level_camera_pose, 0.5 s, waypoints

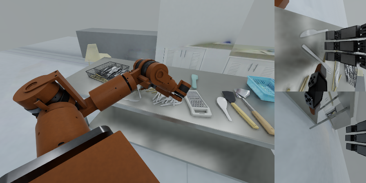R 644 738 -116, 39 80 46, -71 -5 70, 114, tips -129 -30 147, -227 -163 111, -203 -195 109, -176 -221 96. L 9 479 729, -10 99 9, -98 -8 -19, 28, tips -133 66 123, -125 98 122, -101 123 122, -76 147 111. Base. Head 53 35. Camera 513, 0 57 82, 100 0 0
R661685221539580546429495570114t500500500i500500500m500500500r500500500 L502620432490599509402492481028t500500500i500500500m500500500r500500500 B500500500 E500500

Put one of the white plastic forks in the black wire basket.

R661684221539580545429495570114r501500501 L501626432489599510403492479027t501501499
